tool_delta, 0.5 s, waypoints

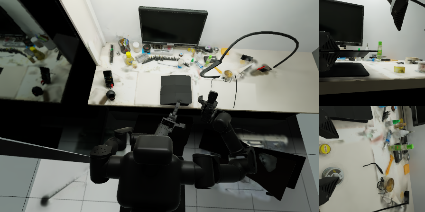R 363 1053 482, 23 67 71, 95 0 -31, 77. L 169 1121 488, 39 -1 92, 5 100 -1, 2. Camera 1170, 1 93 37, 100 -2 0

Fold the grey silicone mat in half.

R500500500500500500501 L502506503498499509498
